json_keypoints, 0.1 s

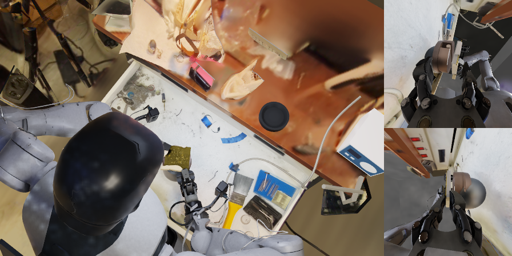R 270 -41 113, 65 74 -14, -11 -9 -99, 8. L 295 58 87, 19 -96 -20, 19 -17 97, 67. Camera 37 -237 1659, 23 16 -96, 58 -81 0
{"right": {"points": [191.5, -130.8, 130.2, 271.3, -40.1, 127.1, 268.3, -42.8, 99.1]}, "left": {"points": [273.0, 173.0, 111.2, 303.4, 50.3, 128.8, 287.3, 65.0, 44.6]}}

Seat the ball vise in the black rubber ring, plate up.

{"right": {"points": [191.0, -132.4, 128.8, 270.8, -42.6, 120.1, 268.5, -44.7, 100.4]}, "left": {"points": [274.5, 168.8, 110.1, 305.0, 46.3, 127.2, 288.9, 60.8, 44.0]}}
